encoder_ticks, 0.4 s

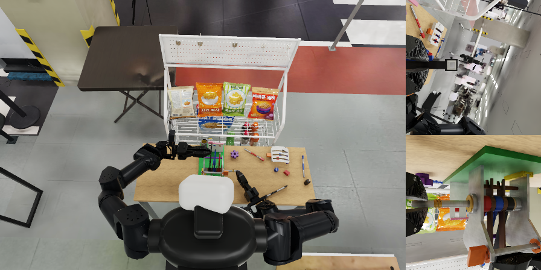R joints 146 -118 -74 -109 21 37 -59, 388 -186 73, 89 45 0, 0 1 100, 11. L joints -52 41 -80 -76 74 -6 -59, 450 -23 207, -5 -100 1, -95 5 32, 13. Camera -112 20 1347, 50 -1 -86, 0 -100 1
3704,703,1203,808,2282,2468,1376,11,1453,2511,1139,1187,2892,1979,1379,13

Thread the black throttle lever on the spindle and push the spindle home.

3704,697,1204,806,2282,2476,1379,0,1453,2511,1139,1188,2892,1979,1379,0
